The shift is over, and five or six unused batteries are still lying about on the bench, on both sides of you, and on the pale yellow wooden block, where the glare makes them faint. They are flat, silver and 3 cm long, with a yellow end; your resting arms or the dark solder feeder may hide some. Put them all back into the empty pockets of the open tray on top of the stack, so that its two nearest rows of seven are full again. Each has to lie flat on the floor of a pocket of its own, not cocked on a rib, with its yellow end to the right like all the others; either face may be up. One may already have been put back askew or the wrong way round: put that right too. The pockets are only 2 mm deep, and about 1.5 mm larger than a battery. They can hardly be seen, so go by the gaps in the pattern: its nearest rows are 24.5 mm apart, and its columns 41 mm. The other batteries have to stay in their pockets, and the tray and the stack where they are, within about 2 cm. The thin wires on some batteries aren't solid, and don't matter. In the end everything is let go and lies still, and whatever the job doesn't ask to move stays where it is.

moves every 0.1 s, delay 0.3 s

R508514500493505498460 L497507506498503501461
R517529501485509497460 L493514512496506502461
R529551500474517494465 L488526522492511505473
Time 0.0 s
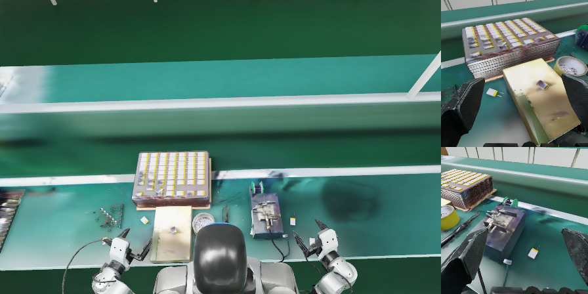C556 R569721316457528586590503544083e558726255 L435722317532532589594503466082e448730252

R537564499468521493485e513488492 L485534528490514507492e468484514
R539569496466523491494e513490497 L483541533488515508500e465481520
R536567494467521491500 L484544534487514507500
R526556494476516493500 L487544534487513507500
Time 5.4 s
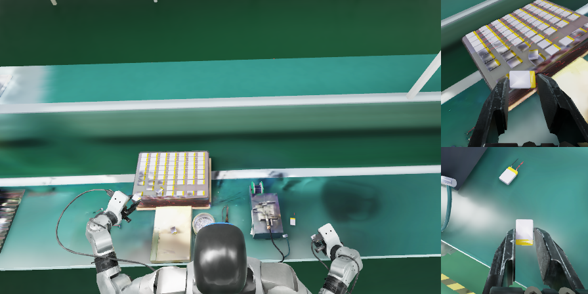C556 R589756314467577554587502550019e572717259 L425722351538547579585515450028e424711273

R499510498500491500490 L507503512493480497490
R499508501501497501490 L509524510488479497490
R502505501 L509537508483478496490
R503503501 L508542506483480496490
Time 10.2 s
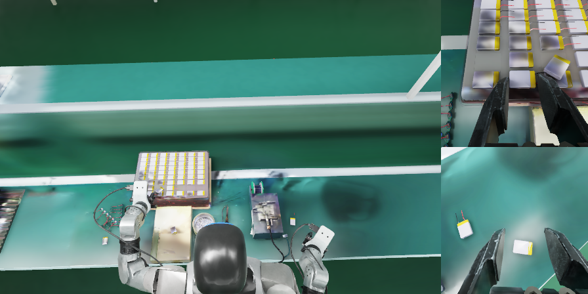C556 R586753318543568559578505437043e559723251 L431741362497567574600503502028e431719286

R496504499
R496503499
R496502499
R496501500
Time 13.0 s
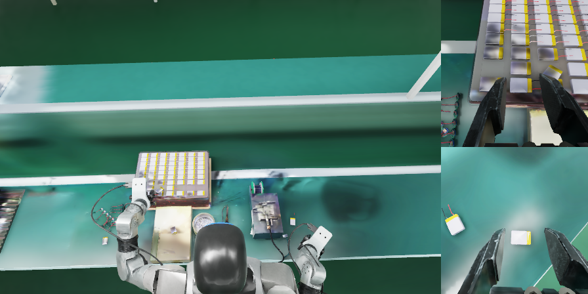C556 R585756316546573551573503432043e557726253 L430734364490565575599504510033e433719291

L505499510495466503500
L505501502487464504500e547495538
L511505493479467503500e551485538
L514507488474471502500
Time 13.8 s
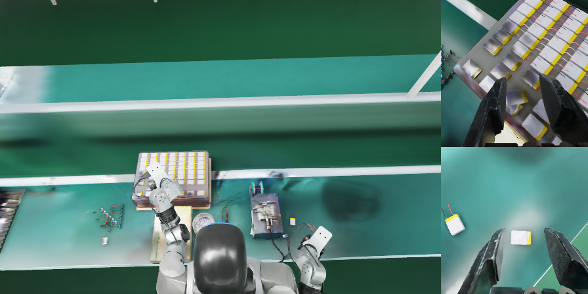C556 R585756316546573551573503432043e557726253 L437734370448574542572511569033e463719313

L501494503500500504500
L503492505501502503500
L504492505501502503500
L504492506501503503500
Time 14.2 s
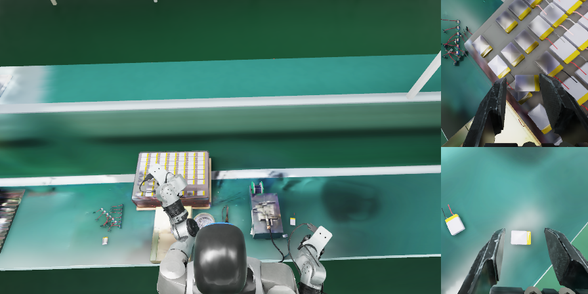C556 R585756316546573551573503432043e557726253 L436739365443579523562523575033e470716316

L503493505501502503500
L502495503
L501497502
hold
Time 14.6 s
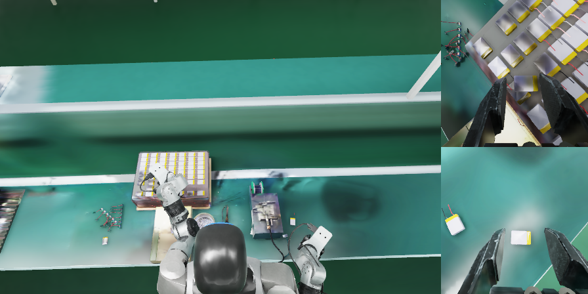C556 R585756316546573551573503432043e557726253 L437738366442578523562524575033e470716316

hold
hold
hold
L502503499498500500500
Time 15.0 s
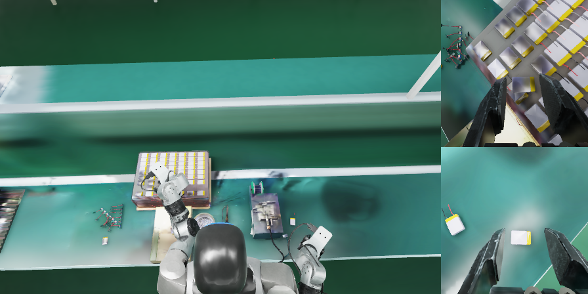C556 R585756316546573551573503432043e557726253 L437737367441577524562524575033e471715316

L504505498496500500500
L503506498497500500500
L501506498
L499505498
L500505498e507500500
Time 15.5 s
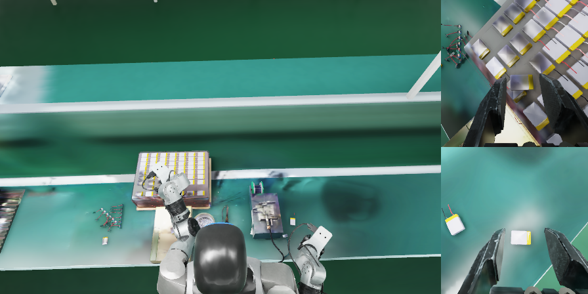C556 R585756316546573551573503432043e557726253 L438737366441577523562526574033e471715316

L500505498e509499500
L497504496
L495503497
L498502498
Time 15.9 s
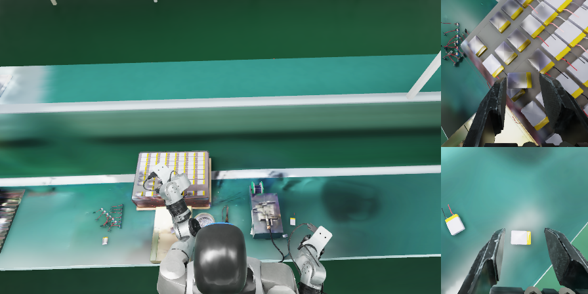C556 R585756316546573551573503432043e557726253 L439739366441578523563526573033e472716316

L499503498
L499503498
L499503498e505499500
L499502499e505499500
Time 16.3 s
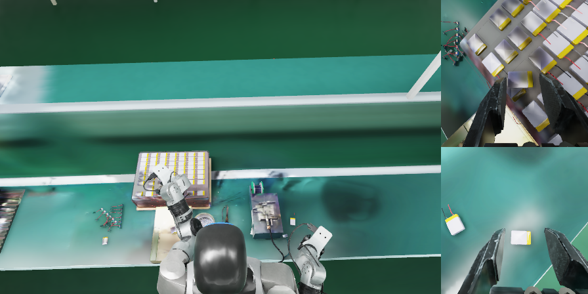C556 R585756316546573551573503432043e557726253 L438740366441578522562526574033e474715316

L497501497
L497500498
L498500499
hold
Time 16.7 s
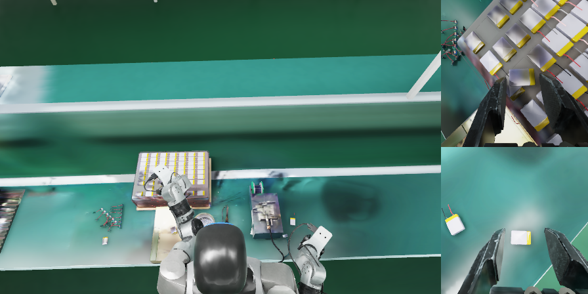C556 R585756316546573551573503432043e557726253 L439740366441578522563526573033e475715316

hold
L499501499503499499500
L499501499507499498500
L499501500506499499500
L501500502504500499500
